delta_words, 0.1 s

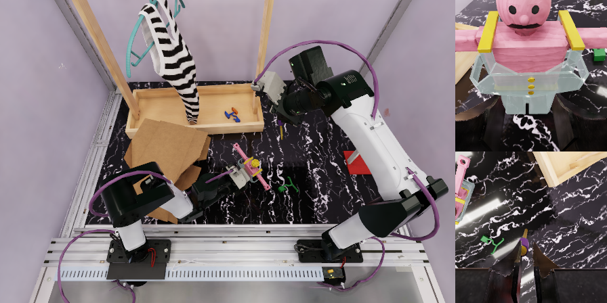R 145 557 437, -42 80 42, 42 -24 88, 14. L 47 772 369, 78 14 61, 55 30 -78, 54. Camera 853, -1 86 51, 100 2 0

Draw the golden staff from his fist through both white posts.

R right 29 down 34 away 1 tipnear 3 cw 1 tipright 16 close 14 L left 1 up 15 away 1 tipaway 2 ccw 1 tipright 2 close 40
